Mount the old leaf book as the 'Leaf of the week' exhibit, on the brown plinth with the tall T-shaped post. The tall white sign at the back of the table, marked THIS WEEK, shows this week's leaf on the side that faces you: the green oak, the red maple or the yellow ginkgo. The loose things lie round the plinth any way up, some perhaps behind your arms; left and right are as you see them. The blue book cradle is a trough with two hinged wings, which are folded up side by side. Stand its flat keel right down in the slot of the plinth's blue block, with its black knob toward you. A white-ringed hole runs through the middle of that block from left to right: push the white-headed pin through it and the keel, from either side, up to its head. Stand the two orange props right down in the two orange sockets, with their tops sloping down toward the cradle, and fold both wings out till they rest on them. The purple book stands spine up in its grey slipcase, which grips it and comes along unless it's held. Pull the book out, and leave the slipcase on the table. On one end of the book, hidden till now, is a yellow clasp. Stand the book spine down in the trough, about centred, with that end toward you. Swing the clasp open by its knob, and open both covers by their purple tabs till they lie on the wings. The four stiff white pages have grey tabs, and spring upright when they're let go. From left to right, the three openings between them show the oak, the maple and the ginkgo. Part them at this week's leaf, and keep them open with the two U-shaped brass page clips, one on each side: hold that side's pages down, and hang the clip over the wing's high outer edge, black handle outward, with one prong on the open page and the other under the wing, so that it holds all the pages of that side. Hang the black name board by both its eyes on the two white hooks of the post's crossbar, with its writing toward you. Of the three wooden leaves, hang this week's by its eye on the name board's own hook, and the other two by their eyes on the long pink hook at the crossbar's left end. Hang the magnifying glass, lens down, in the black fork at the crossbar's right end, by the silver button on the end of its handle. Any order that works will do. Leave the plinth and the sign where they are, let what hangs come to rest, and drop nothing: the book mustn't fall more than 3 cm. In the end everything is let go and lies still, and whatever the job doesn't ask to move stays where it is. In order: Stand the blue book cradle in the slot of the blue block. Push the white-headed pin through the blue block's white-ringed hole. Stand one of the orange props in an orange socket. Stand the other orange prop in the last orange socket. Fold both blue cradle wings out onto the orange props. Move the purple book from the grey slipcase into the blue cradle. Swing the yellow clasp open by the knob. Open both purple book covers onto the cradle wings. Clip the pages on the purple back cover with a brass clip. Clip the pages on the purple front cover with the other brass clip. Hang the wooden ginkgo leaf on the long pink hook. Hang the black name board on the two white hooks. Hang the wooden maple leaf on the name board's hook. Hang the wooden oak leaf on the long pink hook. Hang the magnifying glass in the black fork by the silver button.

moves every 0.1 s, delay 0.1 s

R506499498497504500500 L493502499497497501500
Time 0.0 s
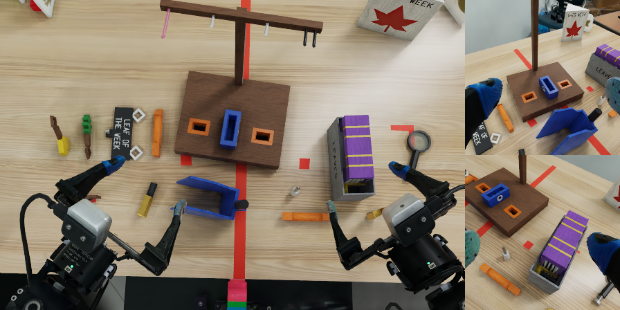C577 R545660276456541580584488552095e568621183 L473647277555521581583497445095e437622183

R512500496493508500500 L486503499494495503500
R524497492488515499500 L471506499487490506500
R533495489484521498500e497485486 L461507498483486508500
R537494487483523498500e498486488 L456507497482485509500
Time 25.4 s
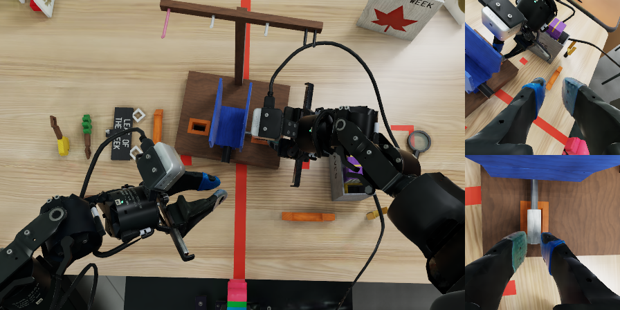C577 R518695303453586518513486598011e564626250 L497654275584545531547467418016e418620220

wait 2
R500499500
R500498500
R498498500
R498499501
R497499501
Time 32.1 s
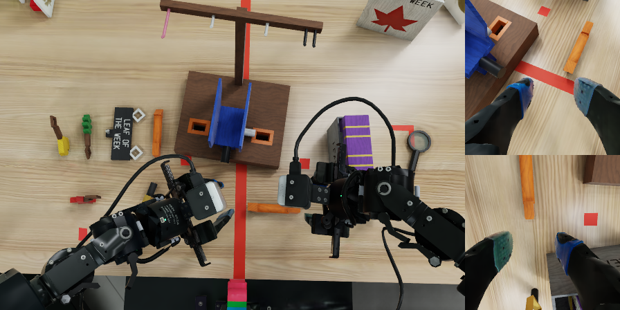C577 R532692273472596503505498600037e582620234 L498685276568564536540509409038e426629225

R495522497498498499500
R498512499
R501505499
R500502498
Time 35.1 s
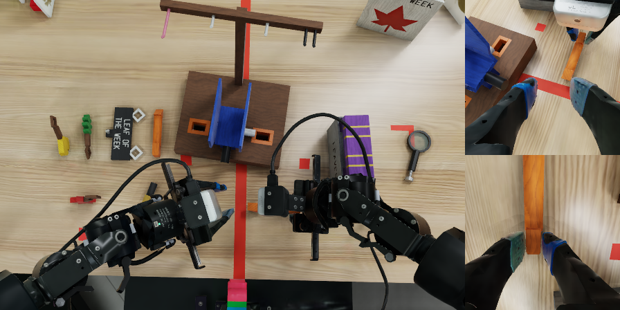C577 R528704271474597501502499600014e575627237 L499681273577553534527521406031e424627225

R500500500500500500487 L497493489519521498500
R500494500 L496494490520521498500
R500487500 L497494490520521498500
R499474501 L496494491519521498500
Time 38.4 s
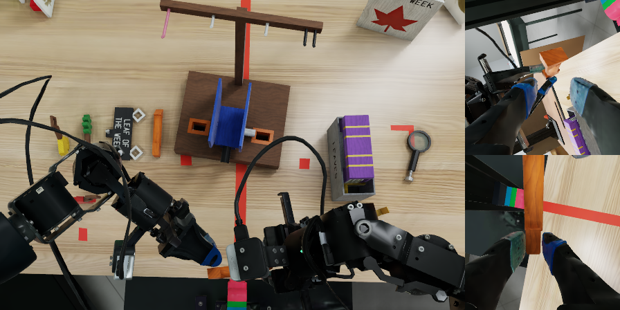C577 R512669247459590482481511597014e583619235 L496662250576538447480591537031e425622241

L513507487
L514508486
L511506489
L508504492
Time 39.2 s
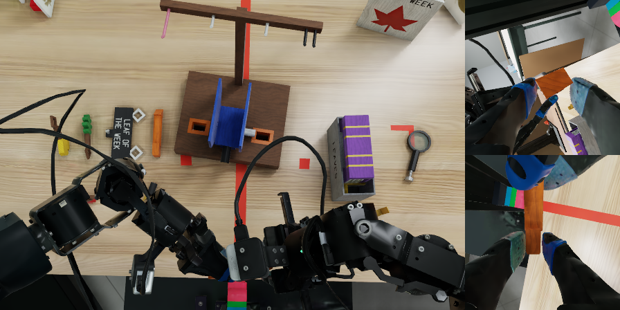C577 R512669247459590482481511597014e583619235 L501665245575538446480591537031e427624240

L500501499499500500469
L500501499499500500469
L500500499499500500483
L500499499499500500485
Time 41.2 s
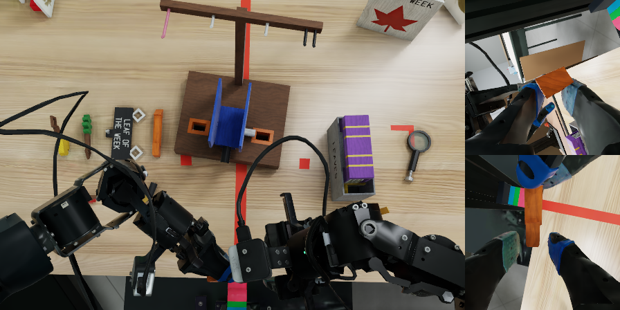C577 R513665247459589481482512598025e585616234 L502665244575537446480592534015e427624240

R518482514505509504500 L494502513488486500490
R522490517508515506500 L492502519484481500490
R526497516507520507500 L488505521482479501490
R525499517508522509500 L488504520481479501490
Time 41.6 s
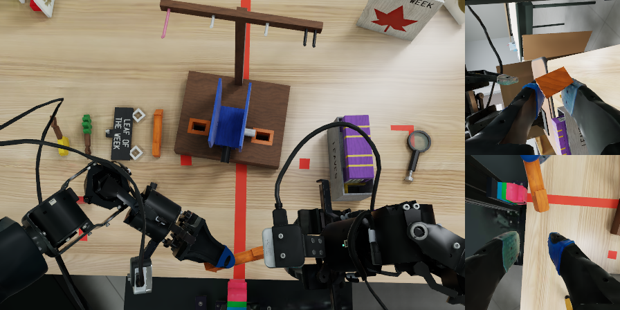C577 R521659254449586498500502600025e592605226 L500665251587525458477597509015e426625238

R526501515507521508500 L488504520481478501490
R524502513506519507500 L489504520481478501490
R518502510504514504500 L489505520481479501490
R514504505501509502500 L489504521481479500490
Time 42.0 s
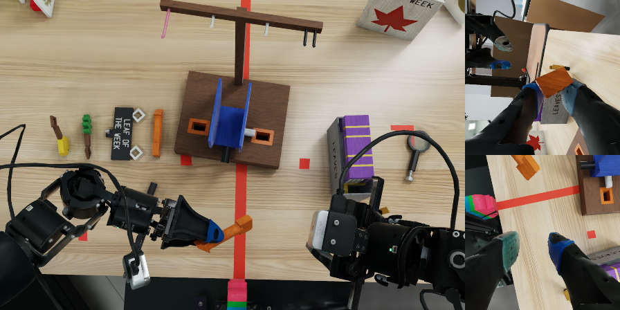C577 R529659260442579521527494596025e595593218 L496665259597517481479594475015e424625234

R506502501500504501500 L488504521481479500490
R504503499 L488504520482479501490
R501502499 L488504520482479501490
R501502499 L489503519481479500490
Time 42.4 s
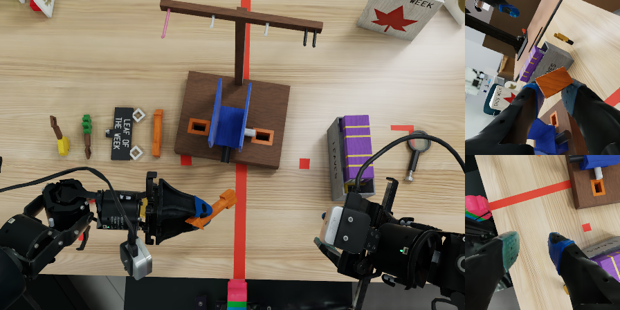C577 R531659260442578524531494595025e595590217 L491667269598516508491583445015e422624230

L490502518481479499490
L490502518482480500490
L491503519482480500490
L492502520482480500490
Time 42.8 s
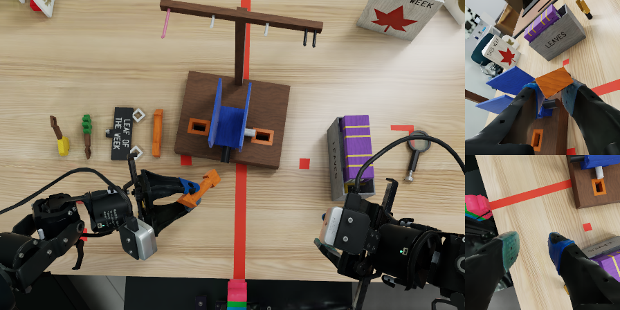C577 R531659260442578523530494595025e595590217 L487669278592521533512564425015e421623227

L492503519482480500490
L493502520482480500490e499501489
L494503520481481501490e501503491
L495502522482480501490
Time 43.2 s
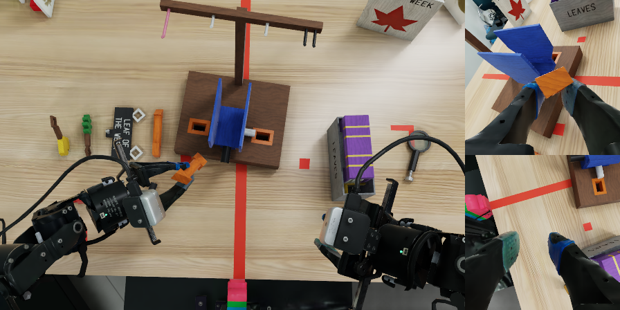C577 R531659260442578523530494595025e595590217 L483672287578535552536542417015e420623224

L499503523482481501490
L501504523482481501490
L502505526482482501490
L504504530482482502490
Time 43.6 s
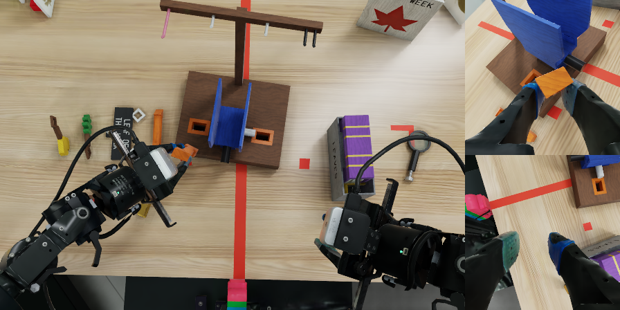C577 R531659260442578523530494595025e595590217 L482677295561555558558519421015e424627225

L504505533482482503490
L504505533483482503490
L502509527488486503490
L502512519492490502490
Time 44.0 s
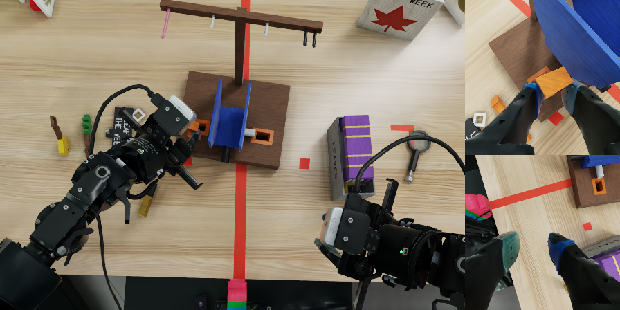C577 R531659260442578523530494595025e595590217 L484680306545571555575504434015e431632232

L500513509495495501490
L500509505
L499505502
hold
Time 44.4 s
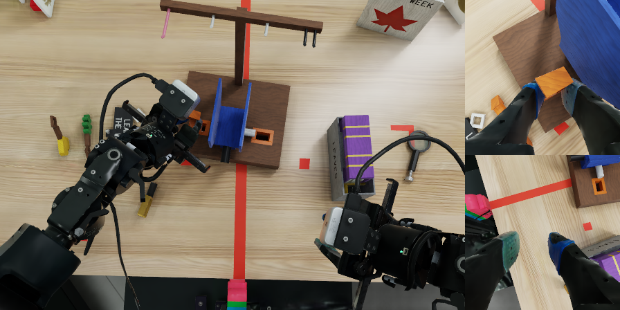C577 R531659260442578523530494595025e595590217 L484684309541574554578502438015e435634235

hold
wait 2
L500499502502501500490
L500498503504502499490
L500500502503501500490
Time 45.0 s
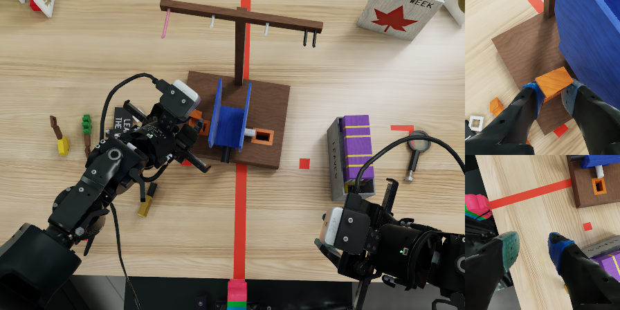C577 R531659260442578523530494595025e595590217 L485683309543571555578502437015e435634235

L498503500
L498505499
L498504500
L499505500
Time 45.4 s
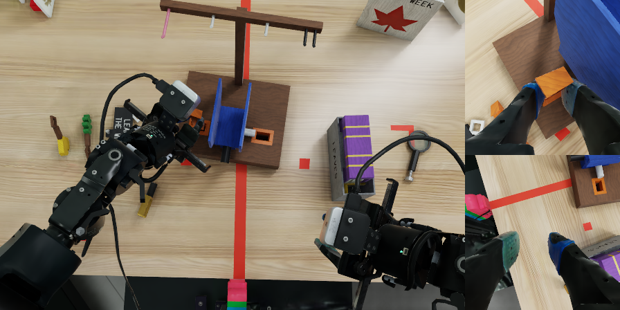C577 R531659260442578523530494595025e595590217 L484684310543571556577503437015e435634235

L499506500
L500507500
L500508500
L499510500
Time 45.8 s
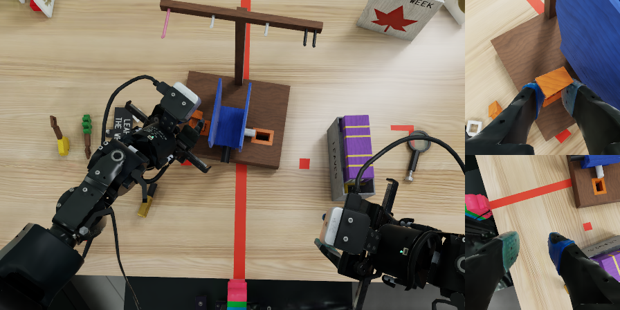C577 R531659260442578523530494595025e595590217 L485686310543571556578502437015e436634235

L499510500
L500509501
L500507501
L500503501
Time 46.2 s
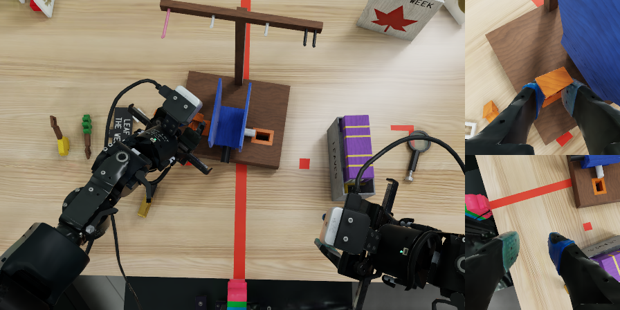C577 R531659260442578523530494595025e595590217 L485689310543571556578502437015e437635236

hold
hold
hold
L499502500
L500502500
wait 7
L500502500500501501514
L500502499500501501514
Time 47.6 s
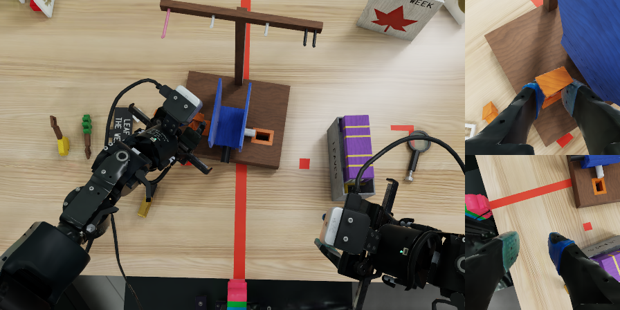C577 R531659260442578523530494595025e595590217 L485690310543571555577502437017e438635236

L499502499501500501511
hold
hold
hold
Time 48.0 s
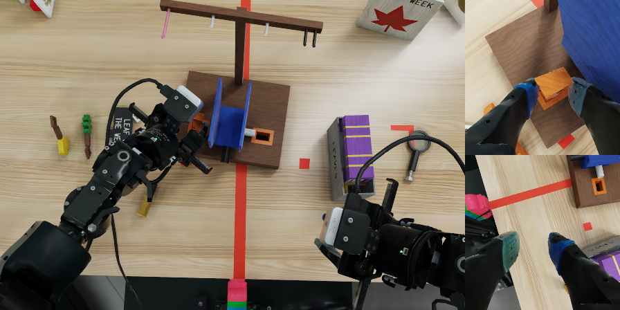C577 R531659260442578523530494595025e595590217 L485690310543571556577504436028e437635236

hold
L495496498
L492492495
L485486490499498500500
L480482486498496500500
L479490482494487500500
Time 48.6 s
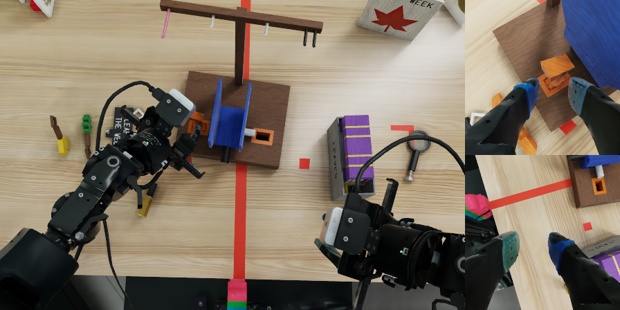C577 R531659260442578523530494595025e595590217 L479685307540572557578505438028e433634232

L480500479491479501500
L483506476489476501500
L484507476489474501500
L483509478489474501500
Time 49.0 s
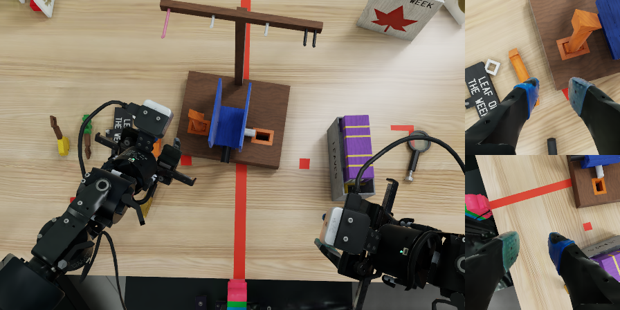C577 R531659260442578523530494595025e595590217 L469687299516581557595504468028e431633225

L485511478489475500500
L489517489492480500500
L493523498494486500500e522514498
L495524504496492501500e521512501
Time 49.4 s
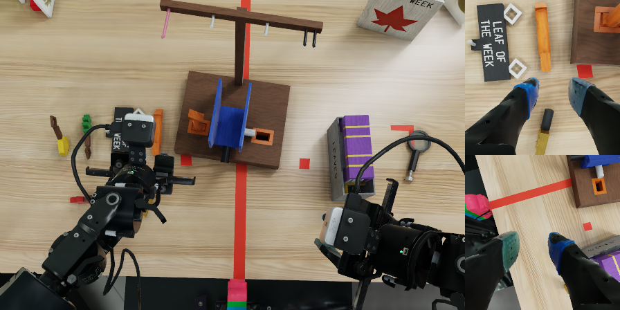C577 R531659260442578523530494595025e595590217 L465693294500587550600503495028e434636223

L497520507498497500500
L499511505
L500503503
L502500501
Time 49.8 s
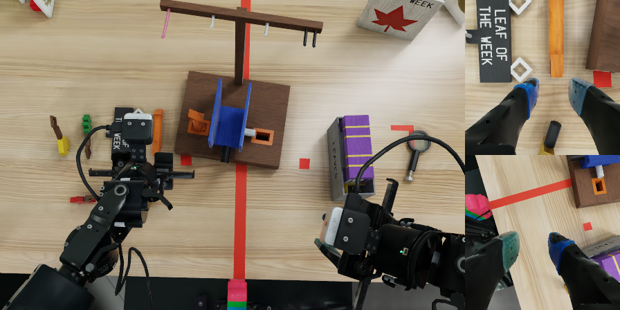C577 R531659260442578523530494595025e595590217 L463698295498588548600503498028e439639223

hold
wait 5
L501505504
L501510508500500498500
L501512510500500497500
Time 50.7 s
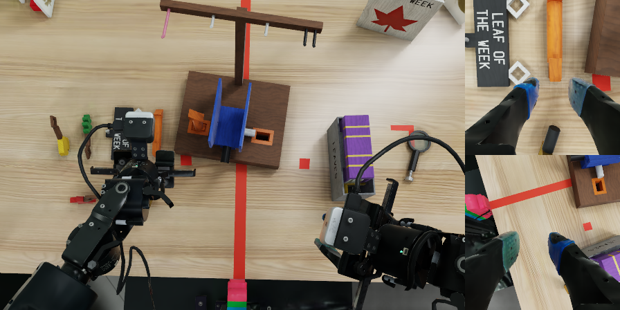C577 R531659260442578523530494595025e595590217 L464700297499587548600502497028e440639225

L501513509
L500509507500500498500
L500506504
L500504501
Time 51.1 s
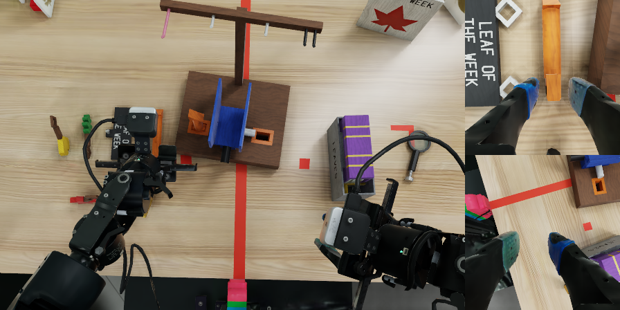C577 R531659260442578523530494595025e595590217 L464704299501587548600501496028e443640227

L501501500
hold
hold
hold
R492499503497501504514 L501500500500499499471
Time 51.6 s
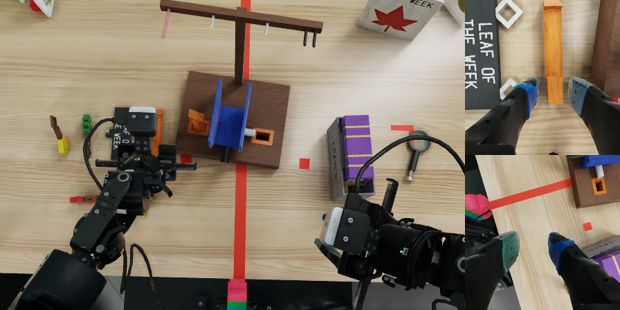C577 R531659260442578523530494595025e595592218 L464704300502587549600500496028e443640227

R484499506494503507514 L500500500500499499471
R469498512488505513507 L500500499500499499486
R458497518483507518500 L500501499500500500486
R456496520484508518500 L500500500500500500486
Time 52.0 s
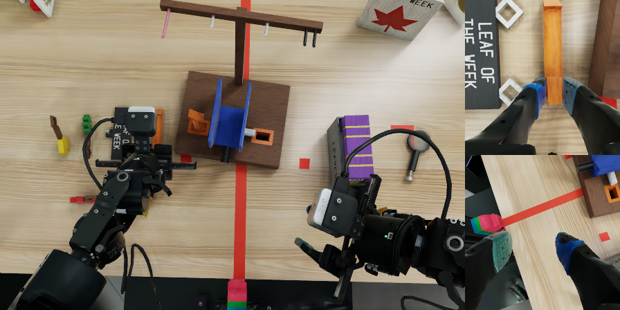C577 R520660263431571514537518591038e593602222 L464704300502587549600499497014e443640227

R460497520485508517500
R472498515489506512500 L500494500
R483499510493504507500 L500489500
R493500505497501503500 L500476501
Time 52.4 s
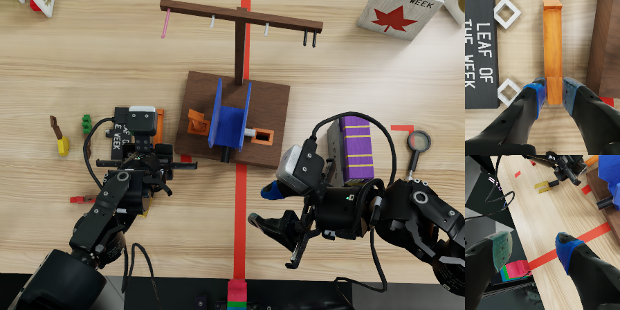C577 R508659268420560509539540583038e588614228 L465702300503587549600499496014e442639227

R497499503 L498468500
R500500501 L501466498503502497490
Re498504497 L504468494506505495490
Re498504496 L507474484510510490490
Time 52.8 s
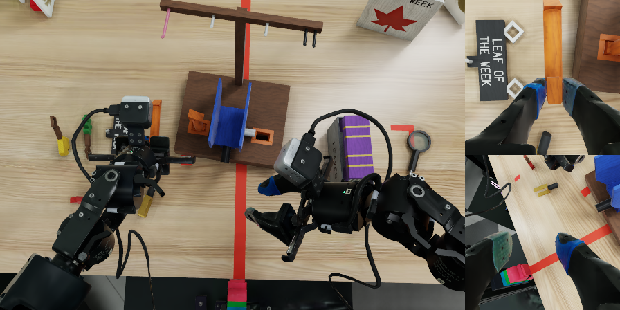C577 R507659269420559509539540583038e587615229 L465689299507585552600495494014e436637223

R499498500 L511477477513514486490
L511481472514515485490
L512482473515515484490
L515485474515515484490
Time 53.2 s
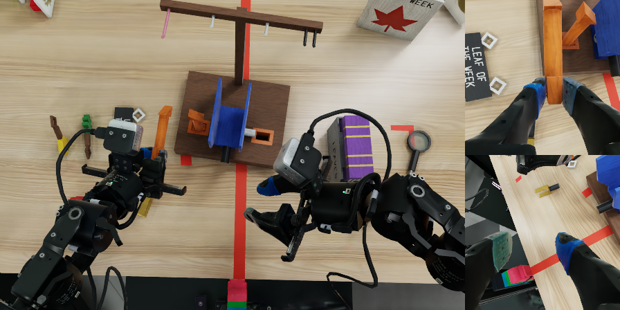C577 R507659269420559509539541583038e587616228 L471680291537567564593477470014e429632212

L517488474514515485490
L519491475514516485490
L519496476515516486490
L522499477515516487490e508507499
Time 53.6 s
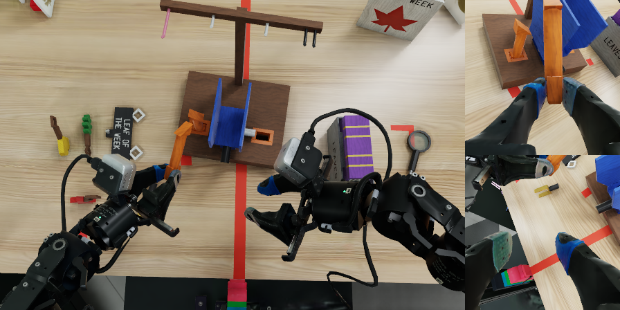C577 R507659269420559509539540583038e587616228 L479673283565537566576467444014e427629206

L526502476514517488490
L529502478515517487490
L529501481516517487490
L527502482515516488490e512514528
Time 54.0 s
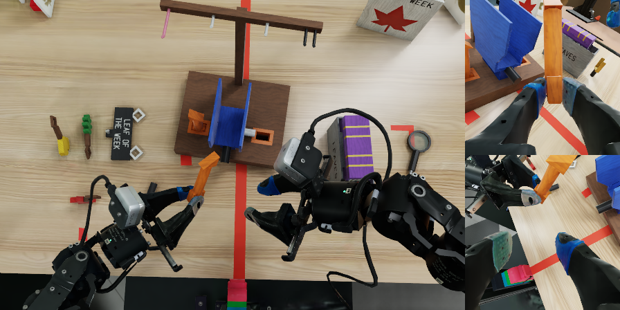C577 R507659269420559509539540583038e587616228 L490673274584508554553470421014e431633209

L525502483514515489490e512512532
L519504487510511493490
L513504492506507496490
L506503496503504499490
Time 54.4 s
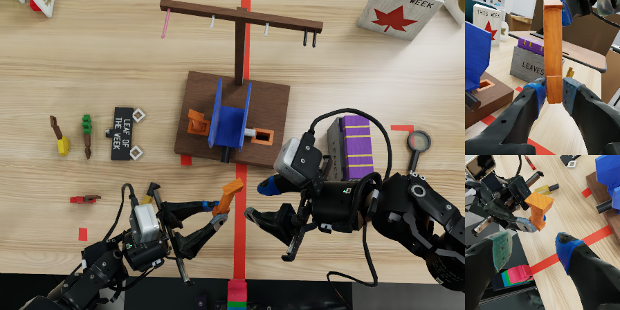C577 R507659269420559509539540583038e587616228 L498673269590488541537475411014e436637217

L502502498e498499506
L501501499e497498504
hold
hold
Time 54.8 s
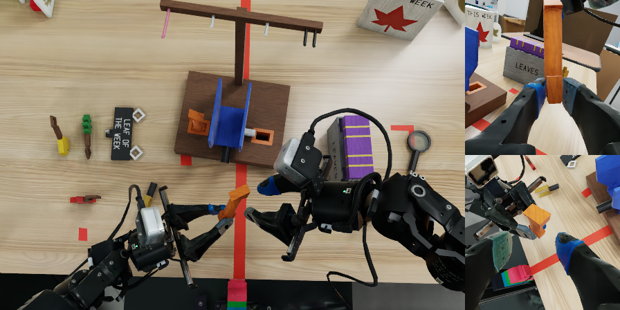C577 R507659269420559509539540583038e586616228 L499673268592488539535476409014e437638219

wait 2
R495505501499500499500
R489511501497499498500
R486513502497500499500
R487513502
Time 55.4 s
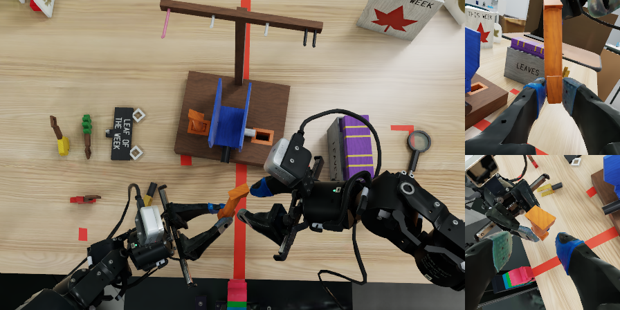C577 R503662269420560506538542582038e584619230 L499673269591489539535476409014e437638219

R491510502
R493508501499500499500
R497505501
R500502501
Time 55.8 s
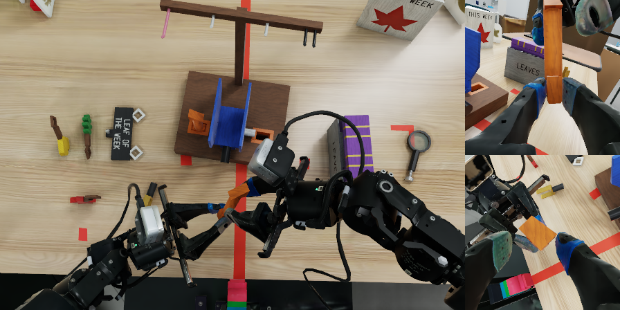C577 R500664269420560506538543582038e582622231 L499673269591489539535476409014e437638219

R502502501
R501502501
R501501501
R501501501
hold
R501501500500500500462
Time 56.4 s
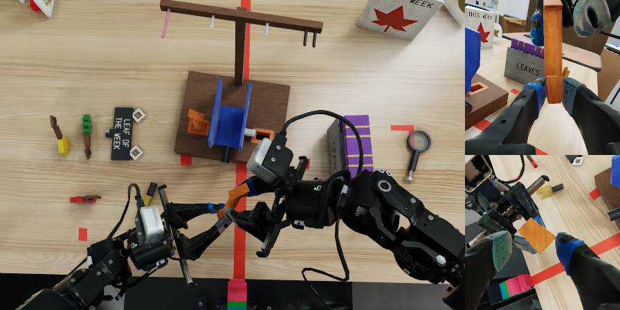C577 R500665269420560506538543582038e581622232 L499673269591489539535476409014e437638219

R501501500500500500462
R500500500500500500476
R499500499500500500486
R500500499500500500486
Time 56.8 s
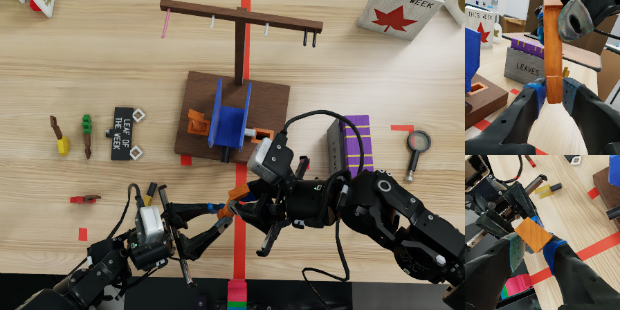C577 R500665270421561506539542582015e581622232 L499673269591488539535476409014e437638219

R500499499500500500486
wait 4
L500500500500500500514
L500500499500500500512
L500500500500500500509
hold
hold
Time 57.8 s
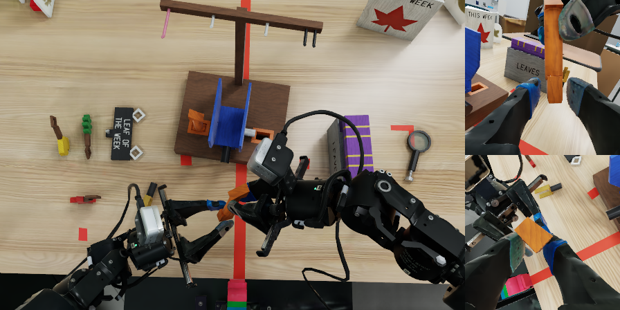C577 R500665270421561506539542582015e581622232 L499673269591488539535477409025e436637219

hold
L495501497
L490502495
R503503507502503498490 L482505492
R507506514504506496490 L478506489
R514511528507511493490 L483507489e489493504
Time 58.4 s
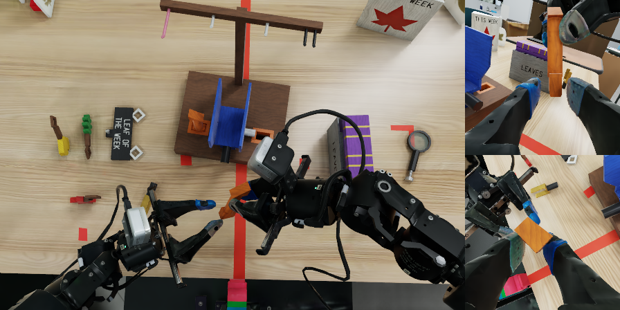C577 R501666272423563511543539582015e581623232 L492673268590486541537477410025e434636220

R520515539510516490490 L490506490e492494505
R522517545512519489490 L496503495
R519517544512518489490 L498500501
R518520544511517488490
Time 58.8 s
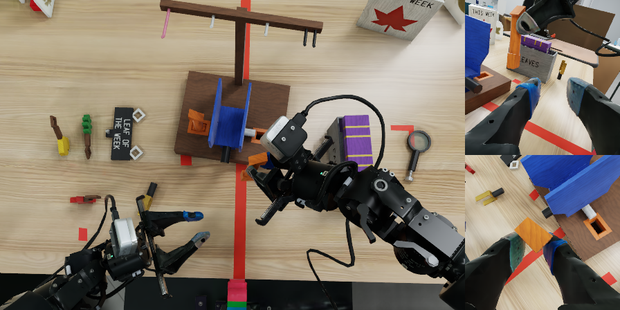C577 R510673288440570538567517573015e579624233 L490675265592489538535476409025e432635220

R517521546511516488490
R510521533508511492490
R504521520504507495490e482513503 Le497497506
R501518508501503497490e488510500 Le496497507
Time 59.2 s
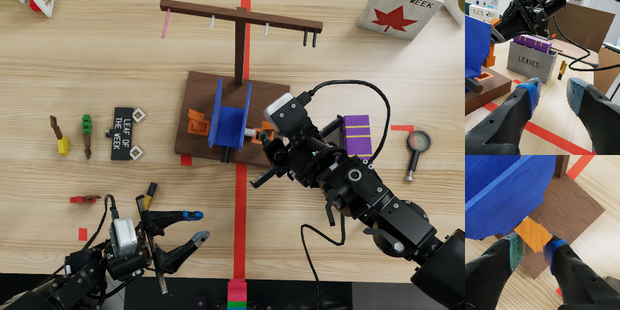C577 R515681302458571556579499562015e574629235 L490674265591488540536476410025e432635221

R499511503
R500505501
R500502500
hold
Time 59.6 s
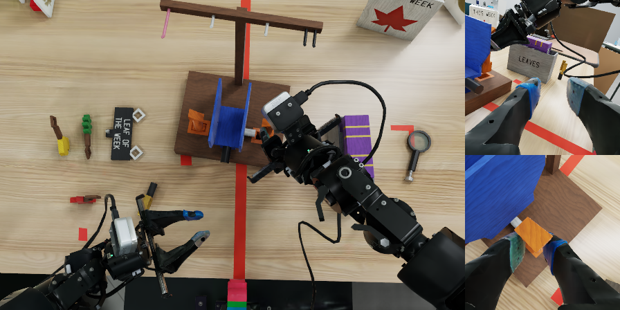C577 R515683303459572557580498560015e571630236 L490675265592489539535477409025e432634222

hold
hold
hold
hold
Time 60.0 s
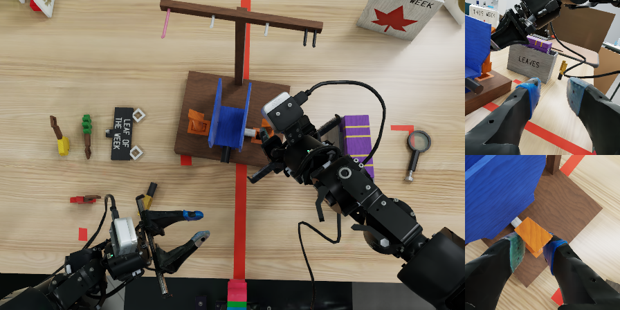C577 R515683303459572557580498560015e571631236 L490675265592489539535476409025e431634222

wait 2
R499502499499500500490
R498504498498501499490
R498504498
R499503500
